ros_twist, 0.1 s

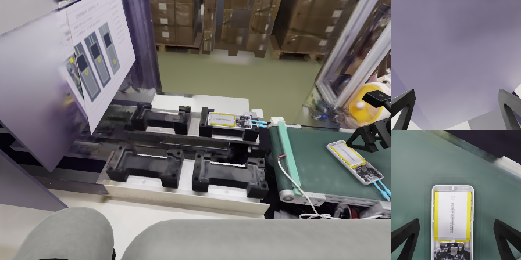R 419 -422 259, 41 12 -91, 32 -95 1, 82. L 162 463 503, 91 25 -32, -34 3 -94, 89. Base. Camera 62 59 676, 69 -1 -72, 0 -100 1

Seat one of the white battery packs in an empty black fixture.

right_twist: {linear: {x: 0.003, y: 0.009, z: -0.015}, angular: {x: 0.03, y: -0.05, z: 0.03}}
right_gripper: {position: 0.082}
left_twist: {linear: {x: 0.000, y: 0.000, z: 0.000}, angular: {x: 0.00, y: 0.00, z: 0.00}}
left_gripper: {position: 0.089}
cmd_vel: {linear: {x: 0.000, y: 0.000}, angular: {z: 0.00}}
